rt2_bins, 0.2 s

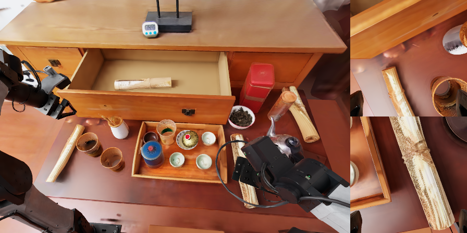R 196 -208 122, 37 1 -93, -26 -96 -11, 88. L 375 432 198, 38 -18 -91, -46 -89 -2, 88. Camera 13 -1 698, 56 6 -83, 6 -100 -3

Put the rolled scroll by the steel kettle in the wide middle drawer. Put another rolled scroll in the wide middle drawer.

0 119 122 120 121 131 143 26 116 137 116 124 138 139 25
